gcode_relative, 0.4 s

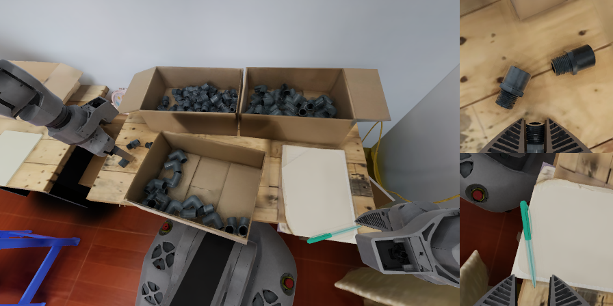R 295 -306 112, 20 6 -98, 86 47 20, 34. L 292 371 21, 14 -2 -99, -16 -99 0, 19. Base. Camera 148 -102 571, 43 25 -87, 38 -92 -8

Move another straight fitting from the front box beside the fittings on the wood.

T1 G91 G1 X0.0 Y0.0 Z0.0 A0.0 B0.0 C0.0 S34.6
T2 G91 G1 X2.1 Y0.8 Z0.6 A0.0 B-0.1 C0.1 S14.8
